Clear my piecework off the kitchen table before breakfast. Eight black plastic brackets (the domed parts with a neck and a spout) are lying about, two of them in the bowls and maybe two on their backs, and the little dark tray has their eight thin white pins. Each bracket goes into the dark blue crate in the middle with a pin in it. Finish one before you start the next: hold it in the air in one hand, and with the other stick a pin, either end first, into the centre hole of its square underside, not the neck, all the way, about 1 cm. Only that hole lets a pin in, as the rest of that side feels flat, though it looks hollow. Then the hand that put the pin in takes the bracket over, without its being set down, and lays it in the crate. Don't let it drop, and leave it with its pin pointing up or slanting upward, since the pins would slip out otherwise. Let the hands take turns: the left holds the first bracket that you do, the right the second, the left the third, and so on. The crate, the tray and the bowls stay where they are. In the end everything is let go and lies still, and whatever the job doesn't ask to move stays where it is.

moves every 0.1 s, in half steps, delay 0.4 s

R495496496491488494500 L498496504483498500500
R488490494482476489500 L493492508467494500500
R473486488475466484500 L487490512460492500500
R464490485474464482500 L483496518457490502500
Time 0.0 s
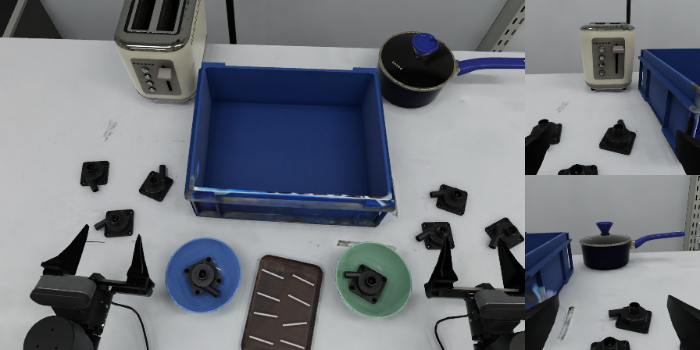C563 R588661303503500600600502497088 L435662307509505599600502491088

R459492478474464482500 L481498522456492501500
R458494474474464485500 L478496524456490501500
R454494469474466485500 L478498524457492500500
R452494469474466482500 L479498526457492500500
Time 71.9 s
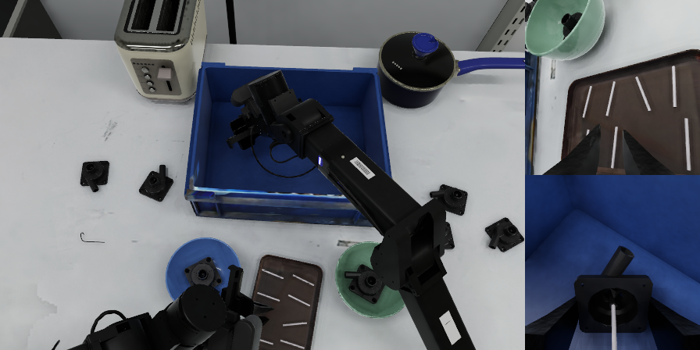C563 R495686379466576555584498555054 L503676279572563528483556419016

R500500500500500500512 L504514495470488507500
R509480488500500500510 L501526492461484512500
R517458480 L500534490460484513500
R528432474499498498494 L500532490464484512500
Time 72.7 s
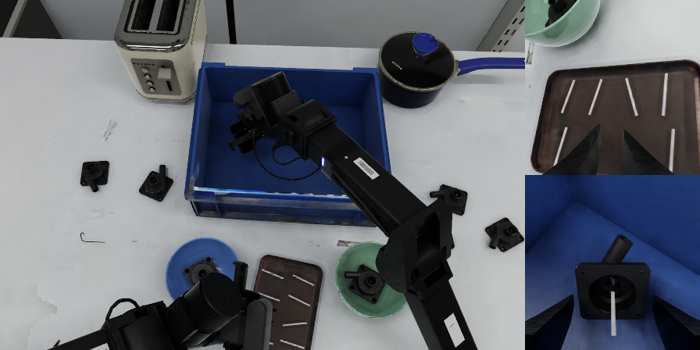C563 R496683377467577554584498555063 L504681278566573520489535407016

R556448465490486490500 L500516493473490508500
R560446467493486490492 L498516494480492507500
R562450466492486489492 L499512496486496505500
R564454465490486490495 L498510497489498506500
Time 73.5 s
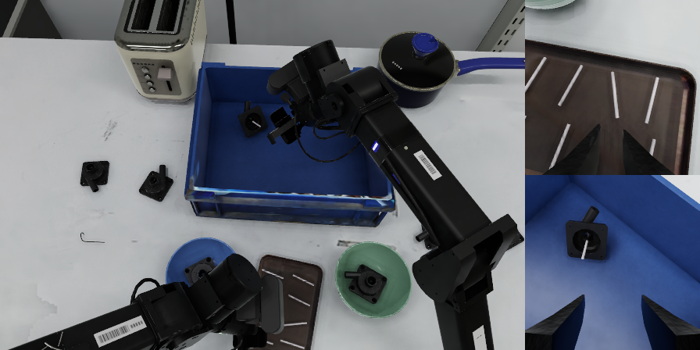C563 R515664367470585544577495563046 L505687277558581504500506400016

R571470464491484492500 L496504498
R571472464490484490500 L497504500
R570478463490484490500
R571482462491484492500
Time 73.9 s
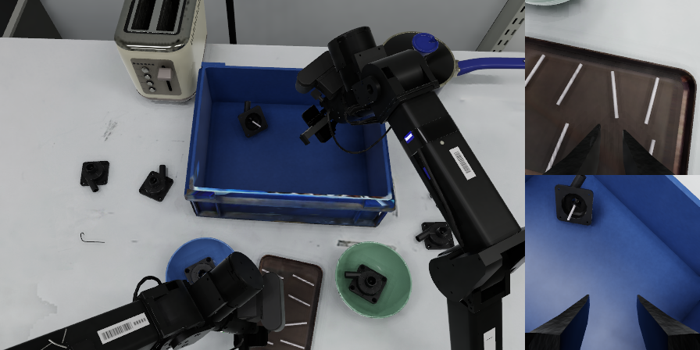C563 R527658362473589537573494569039 L505688277557582504501504400016

R571486462490486493500
R571492462490486493500
R570498460488484491500
R568500461491484492500
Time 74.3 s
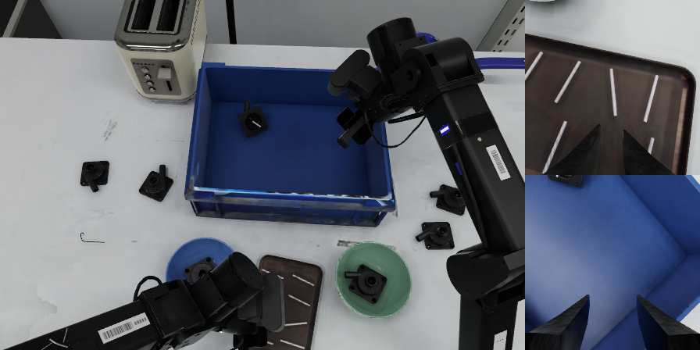C563 R541655358477592530567493574039 L504688277557582503501503400016

R568506461490484493500
R568508464490484493500
R566510465490484493500
R565514464491486492500
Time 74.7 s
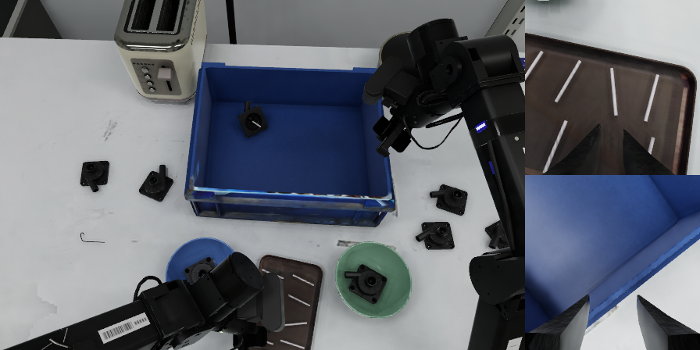C563 R555655353481595523561493579039 L504688277556582503501503400016

R565518464491486492500
R565518466493486490500
R564522469493484490500
R564524469491484492500
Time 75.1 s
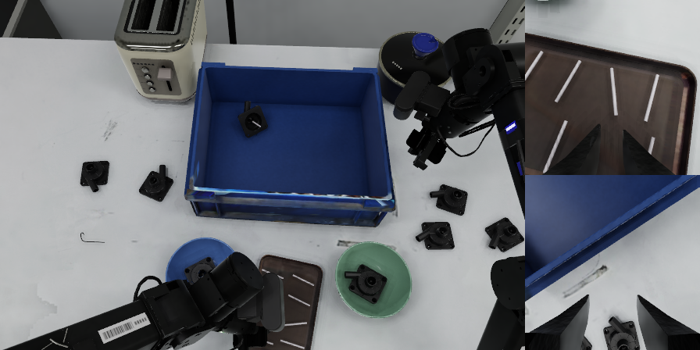C563 R566658348484597516555495583039 L504688277556582503501504400016

R558522471492486493500
R536510478495490496500
R526510481496490495500
R521514482495488496500
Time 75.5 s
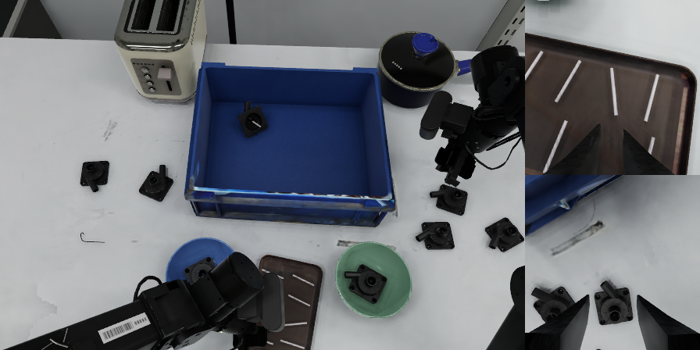C563 R580665342491599509548497588039 L504688277556582503501504400016

R524516482494490495500
R522512483495492496500
R518510484495494496500
R508500487
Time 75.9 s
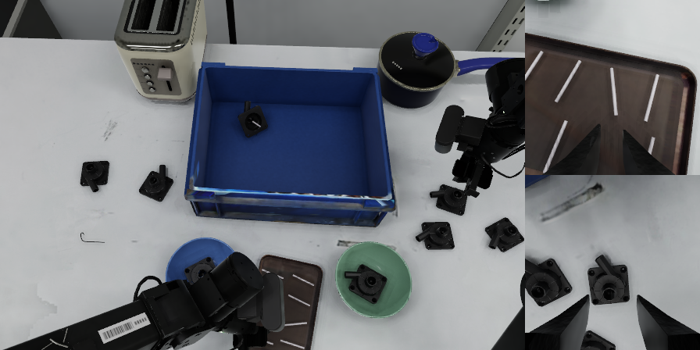C563 R588670339495600504543498590039 L504688277556582503501504400016

R503500488
R502504489497496502500
R502506489
R502508489497496500500
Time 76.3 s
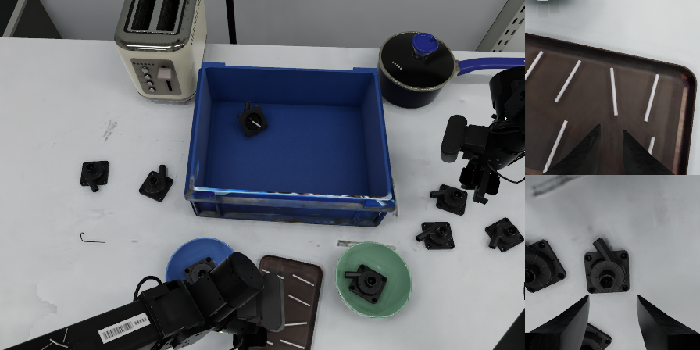C563 R592673338498600502539499592039 L504688277556582503501504400016

R503508488
R503502490
R500494490
R498492491
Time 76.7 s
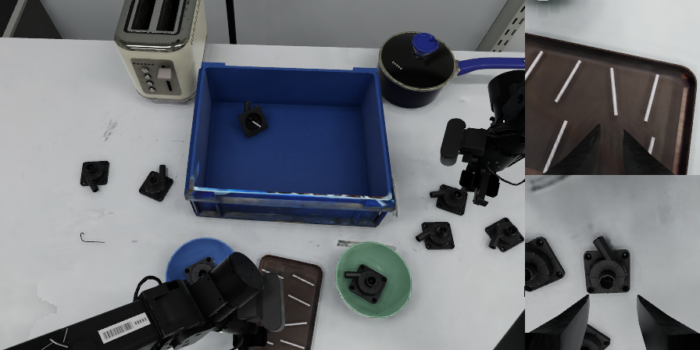C563 R593676337499600501538500593039 L504688277556582503501504400016

R497492490
R497492490
R497490490
R498494491
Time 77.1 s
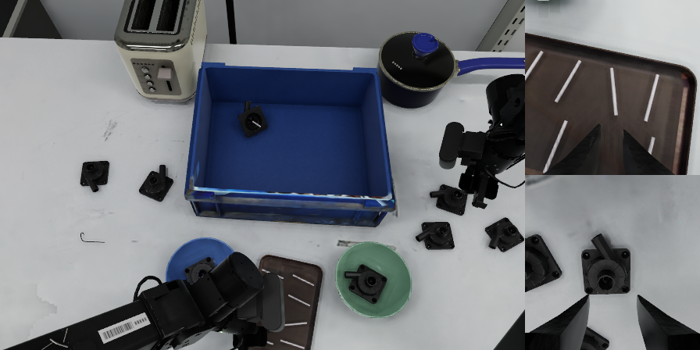C563 R593677337500600501537499593039 L504688277556582503501504400016

R496496495
R496498498
hold
hold
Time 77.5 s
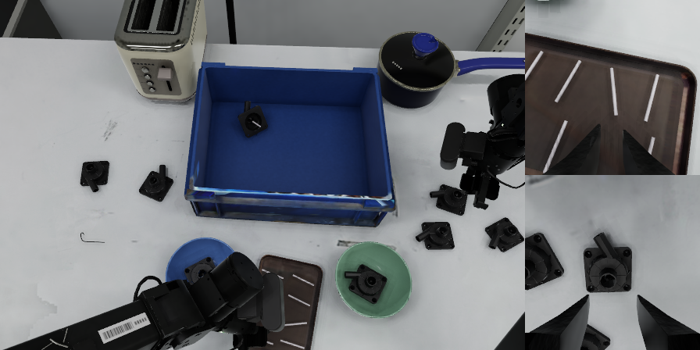C563 R593677337500600501537500593039 L504688277556582503501504400016

hold
hold
R500516500 L514504499
R499530498499498498500 L529508498
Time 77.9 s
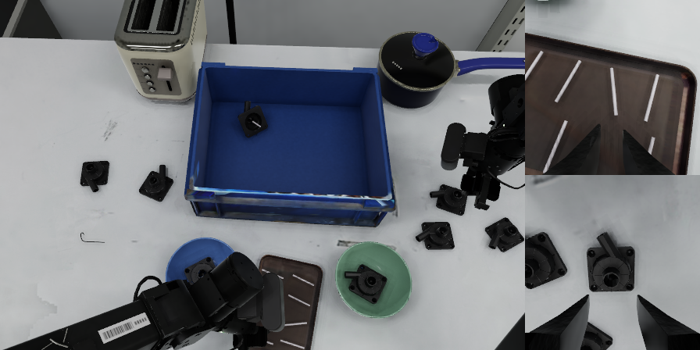C563 R593676336499600500537500593039 L504688277556582503501504400016

R498526501 L526504501
R502522503 L522504503
R502524503 L520508503
R501526502 L521510502
R501522502 L518506501
R501516502500500497500 L515504504
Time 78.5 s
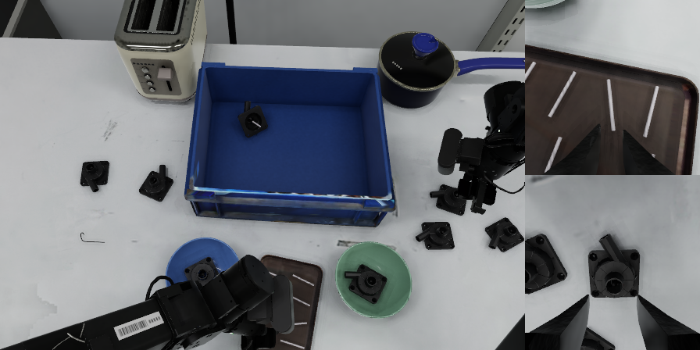C563 R593680336499600499537501593039 L508690276556583503500504400016

R502514503 L510506503
R502516503 L508510501
R503520500499500496500 L508512501
R503516500 L506510501
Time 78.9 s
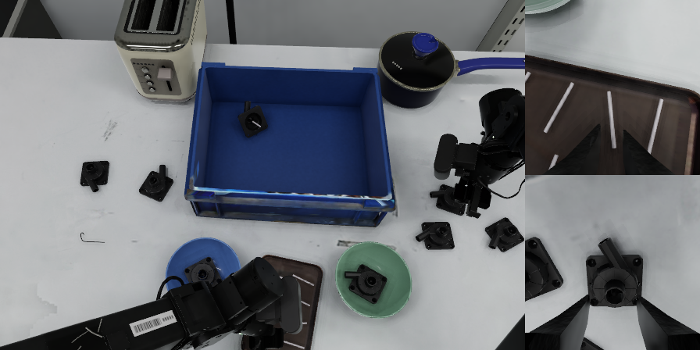C563 R593684335499600499536501593039 L511692276556583503500504400016

R501510502 L503504500
R501508502 L500504500
R503508500 L499504498
R503506500 L499504498
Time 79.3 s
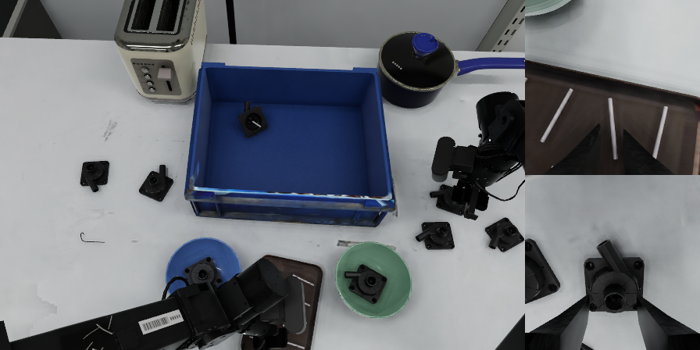C563 R593686335499600499536501593039 L512693277556583503500504400016

R503504500 L497504500
L497504500
R500502500499502498461 L497504500500498500484
R500502500500502500461 L497504500500500500484
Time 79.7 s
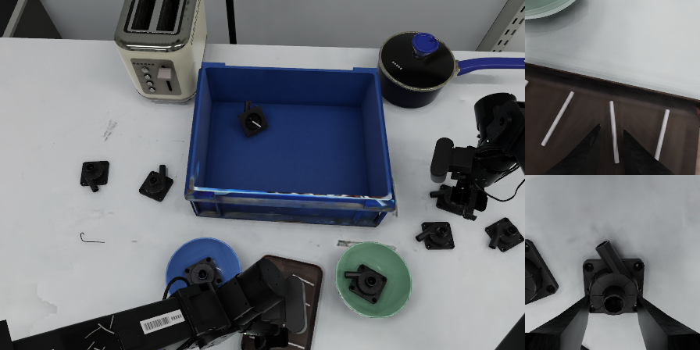C563 R593687336500600499536500593039 L513693277557582504500504400016

R500500500500500500476 L496504498
R500500500500500500484 L496504498
R500500500500500500484 L498504497
R500500500500500500484 L498502497
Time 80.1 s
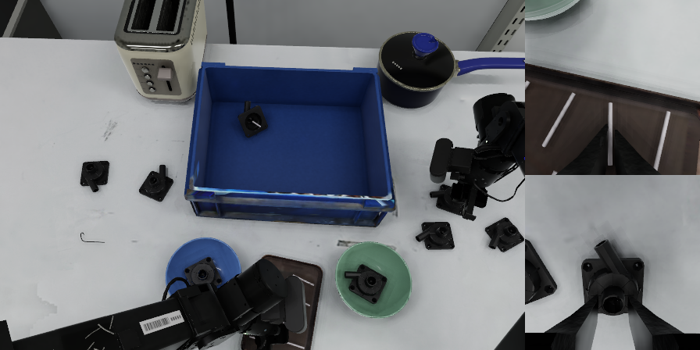C563 R593688336501600499536501593020 L513693277557582504501504400003

L496502498
L496504498
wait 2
R498478501502500506490 L504494502499500498499
R497458500503500510490 L508488504500500497499
R489436496507498522490 L512476506502500493499
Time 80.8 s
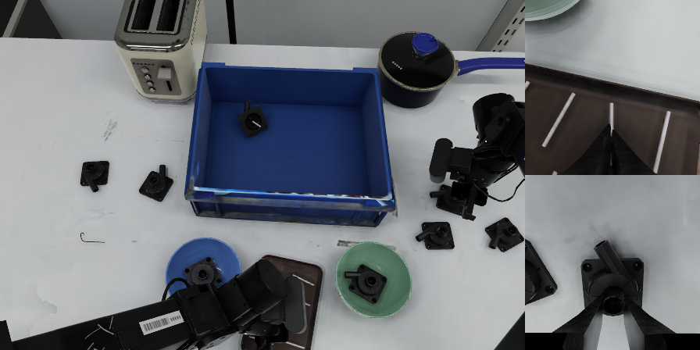C563 R593688336501600499537501593017 L513693277558582504501505400002

R484424492511496532490 L516464508506500488499
R485440494510496527490 L517462510506500488499
R473434488510496530490 L515446514504508485499
R464422482510496537490 L510430517501514482499
R445410474515496544490 L499410536499520478499
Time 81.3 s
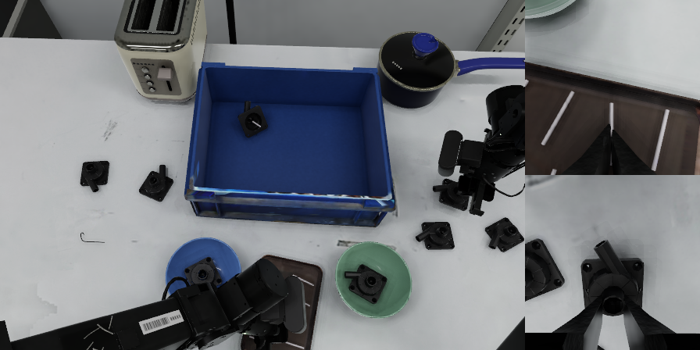C563 R592680336492600502537501593017 L512693277557582504501504400002

R438414467515496544490 L488400551498522481499
R436434468512496539490 L484410555500522483499
R439452468511496534490 L482426546499520486499
R444462472510498530490 L482436543499518488499
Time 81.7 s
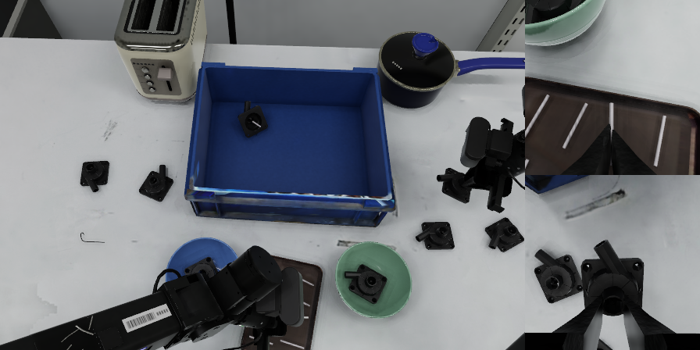C563 R588666334472596509536501593017 L513684279562578500496504400002

R462472483508498521490 L492454529502514489499
R458476484508498521490 L492452529502514489499
R450478477509498526490 L487444540500514487499
R441468474512498529490 L483432550501514484499
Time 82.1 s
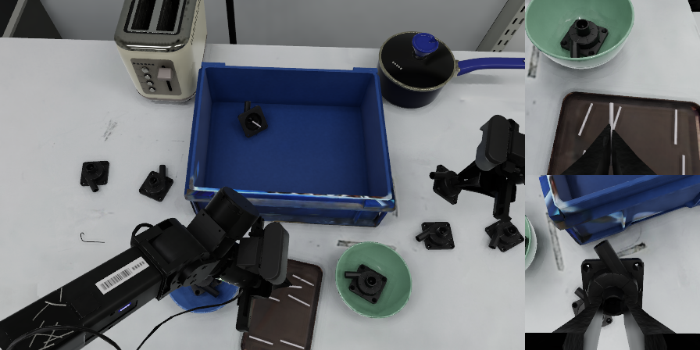C563 R578655328452586516534502594017 L510670289568573491486501401002

R461476484510500520490 L490454527502512489499
R456480481510500523490 L492456523500514490499
R441482472512498529490 L492446533500516487499
R440476473512498529490 L492446536500514487499
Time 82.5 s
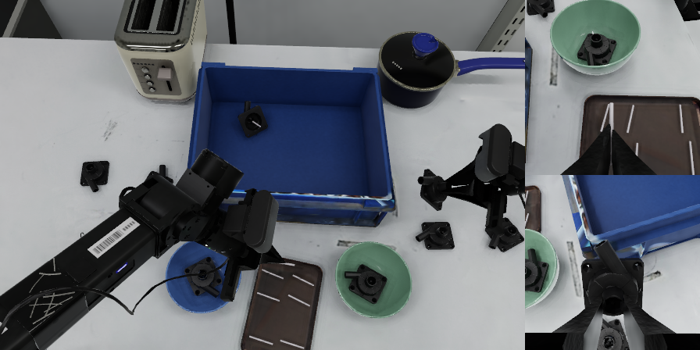C563 R570651323440578519533503594017 L507662297571569485479500402002

R439480476513500530490 L503456518500512490499
R434488472512500533490 L513464508501510492499
R441488474513498530490 L514468505501506492499
R441490474514498532490 L510478503502504493499
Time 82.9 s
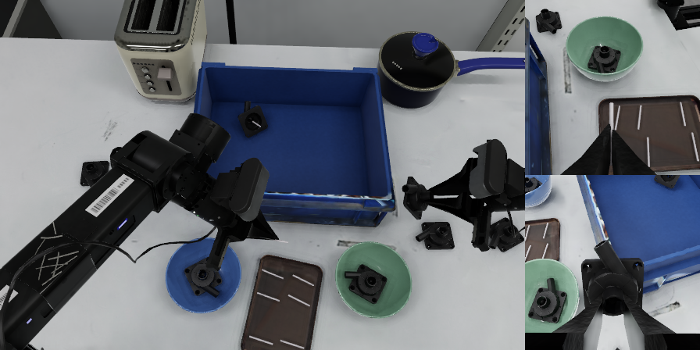C563 R561648318430567522532502595017 L505654303572566479472500404002

R436496471514500532490 L507486502
R442494476513500530490 L507488502
R444494482514500529490 L505488504
R440502477514500532490 L505488504
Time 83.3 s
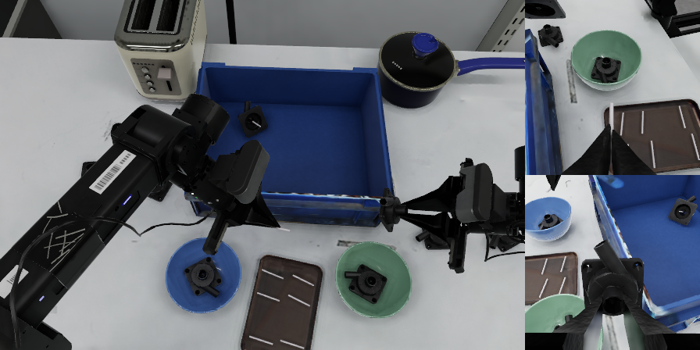C563 R550647312419552525531502595017 L506650305573563475467500406002

R446498478514500529490 L505488504
R445492484516500531490 L504490502
R443492488516500531490 L503494500
R448492491514502529490 L501496502
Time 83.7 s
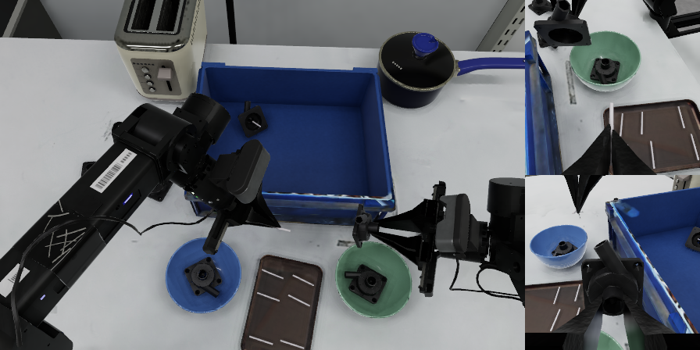C563 R539650305411536527530502595017 L506649305573563474467500406002

R473484500512504519490
R477482502512504519490
R474486502513502520490
R473488500513502520490
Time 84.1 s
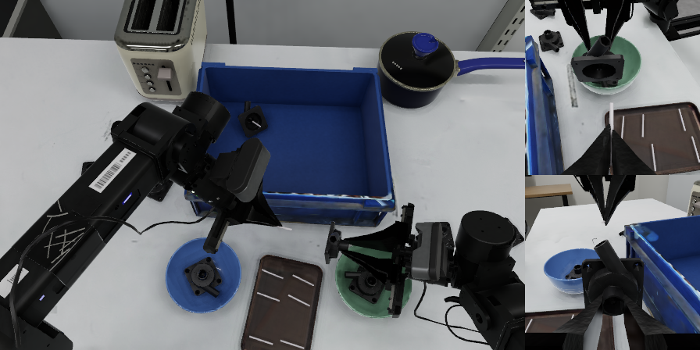C563 R529653300405517527528502596017 L506648305574562474466501406002

R480480503513504520490
R484482502510504517490
R486482505510504513490
R486484505508502511490
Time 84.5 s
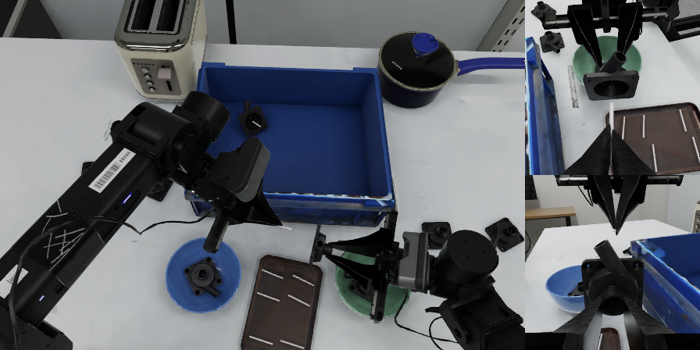C563 R523654299404506527527501596017 L506648305574562475466501406002

R488486507507504510490
R486486505507504510490
R494486505508504507490
R498488504505502504490
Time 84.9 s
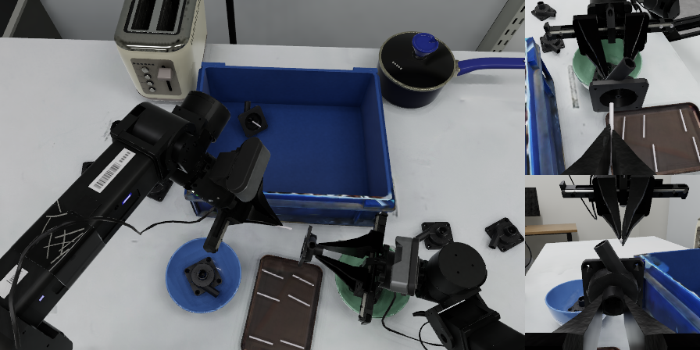C563 R520653299404497527527500596017 L506648306574562475466502406002

R501490502
R501492502
R501490504
R501490504
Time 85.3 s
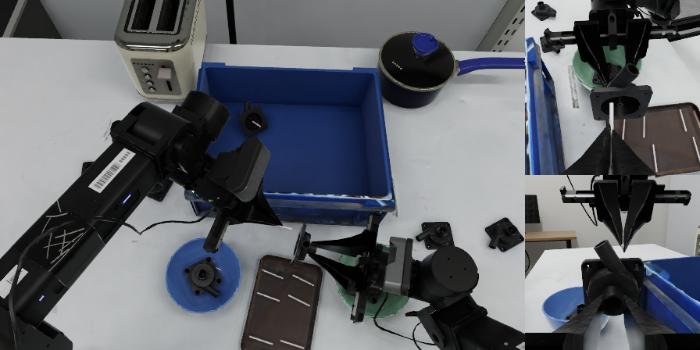C563 R518653299404493528528499596017 L506648306574562475466502406002

R501492502
R501494502
R501496502
hold
hold
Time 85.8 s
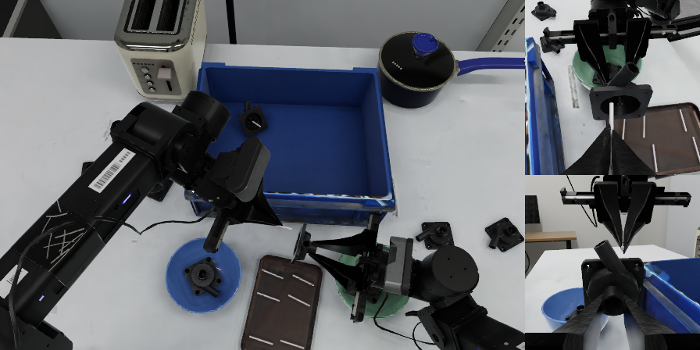C563 R518652299404493528528499596017 L506648306574562475466502406002

L498508497504496512499
L494514495508494524499
L492522493510494530499
L492524496507494530499
L492520496505494524499
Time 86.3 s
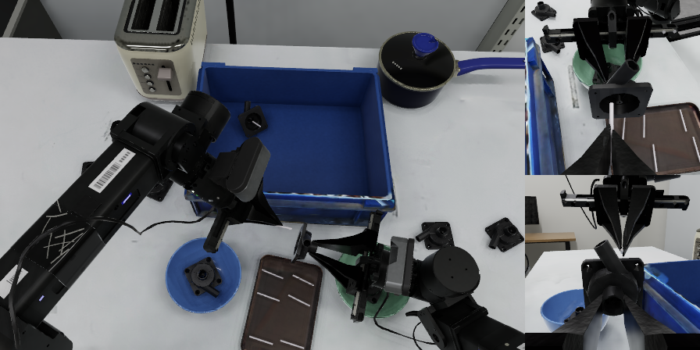C563 R518652299404492528528498596017 L506648305574563475467502406002

L498516497506492525499
L502516496509492528499
L502512496507494522499
L500512500504494519499
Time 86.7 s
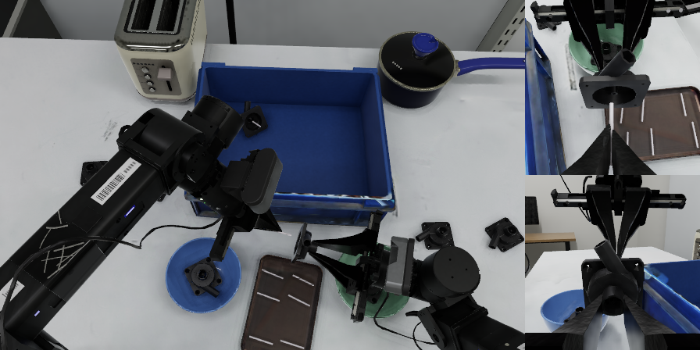C563 R518651299404492528528498596017 L506651304564574480468502405002

L501510502504494519499
L500510500504496515499
L496508501502496509499
L495506504
